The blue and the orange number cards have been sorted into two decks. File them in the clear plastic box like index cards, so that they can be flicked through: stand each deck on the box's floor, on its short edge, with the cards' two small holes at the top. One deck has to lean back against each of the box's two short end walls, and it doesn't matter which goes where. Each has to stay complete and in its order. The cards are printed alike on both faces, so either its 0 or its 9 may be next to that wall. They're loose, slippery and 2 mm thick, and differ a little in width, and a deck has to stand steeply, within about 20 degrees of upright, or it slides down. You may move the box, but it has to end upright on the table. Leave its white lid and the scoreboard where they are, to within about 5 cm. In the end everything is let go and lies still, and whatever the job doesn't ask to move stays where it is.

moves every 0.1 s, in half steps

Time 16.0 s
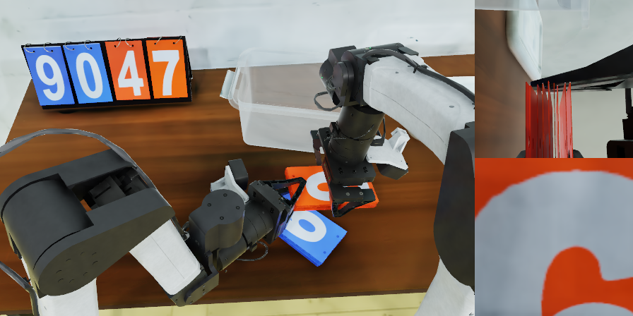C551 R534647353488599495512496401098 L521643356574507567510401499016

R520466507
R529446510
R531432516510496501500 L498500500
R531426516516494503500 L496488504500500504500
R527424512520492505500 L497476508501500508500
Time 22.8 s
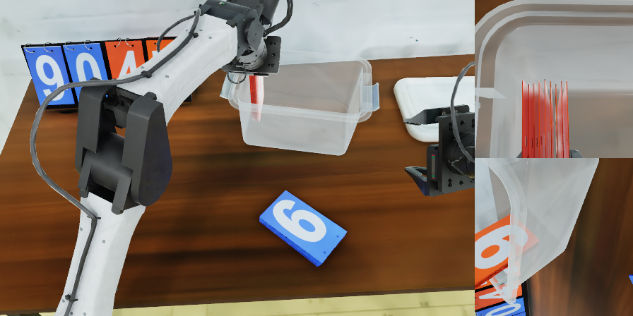C551 R561623359466563569507575434073 L506632421516578561598495480015

L504544496489502493500
L502550496488502495500
L502550494488502495500
L504546494490502495500
L501542492490502495500
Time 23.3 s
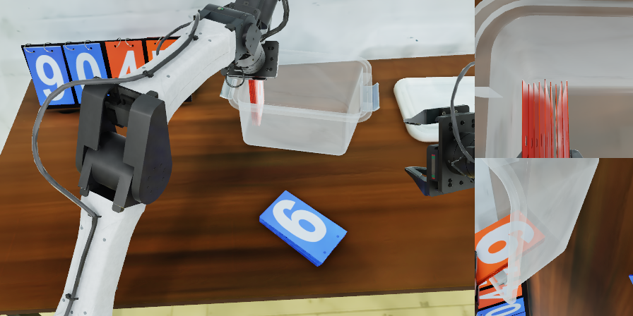C551 R561623359466563569507575434073 L505636422518579559598493480015

L501542492490502495500
L501538492490502495500
L503534492492502495500
L505530492492502495500
L505528490492502497500
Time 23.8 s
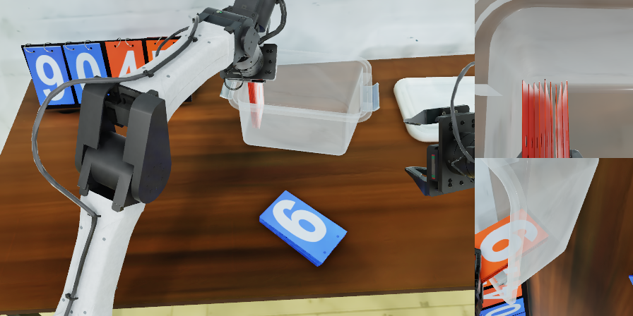C551 R561623359466563569507575434073 L505638422519579558598491480015

L503526490492502497500
L503526490492502497500
L503522492494500496500
L504512496
L502504500
